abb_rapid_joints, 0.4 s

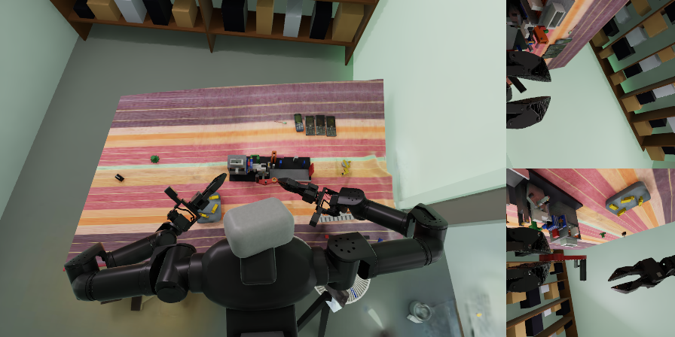R joints -52 -83 99 -119 34 -15 -31, 327 -119 230, 47 87 -12, 24 1 97, 10. L joints 38 81 -19 -139 106 -28 -24, 344 121 314, 70 -71 6, -35 -28 89, 21. Camera 66 0 1286, 30 0 -96, -5 -100 -2
T_ROB_R: MoveAbsJ [-51.8,-82.6,99.4,-119.2,34.2,-15.5,-31.4], vmax, fine, tool0;
T_ROB_R: g_MoveTo 10.4;
T_ROB_L: MoveAbsJ [37.8,80.9,-19.2,-139.3,106.4,-28.3,-24.0], vmax, fine, tool0;
T_ROB_L: g_MoveTo 21.1;

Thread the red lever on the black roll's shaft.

T_ROB_R: MoveAbsJ [-49.5,-79.1,100.2,-121.3,36.7,-6.2,-36.5], vmax, fine, tool0;
T_ROB_R: g_MoveTo 0.0;
T_ROB_L: g_MoveTo 20.7;
